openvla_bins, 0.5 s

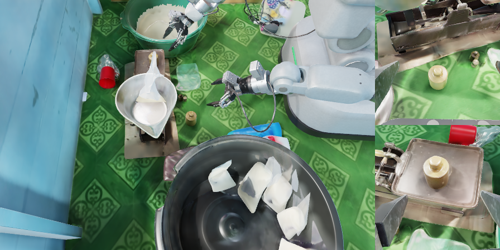R -93 -363 1074, -66 54 52, -33 -83 45, 83. L 86 -123 962, -80 12 59, 22 -86 46, 101. Camera 1015, 1 -47 -88

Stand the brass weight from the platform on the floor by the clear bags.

116 135 127 131 132 122 196 128 128 128 128 128 128 255
